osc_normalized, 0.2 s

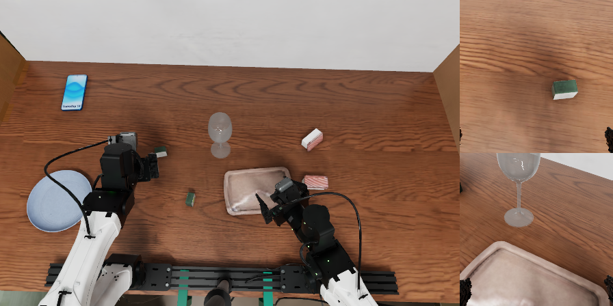R 231 -124 147, 81 48 -35, 54 -83 11, 87. L 307 263 168, 72 13 -68, 12 -99 -7, 88. Camera 1 0 919, 40 0 -92, 2 -100 1

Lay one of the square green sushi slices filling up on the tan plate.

[-0.032, 0.148, -0.078, -0.050, 0.083, 0.194, -0.71, 0.094, -0.010, -0.038, -0.052, 0.225, 0.035, -0.72]
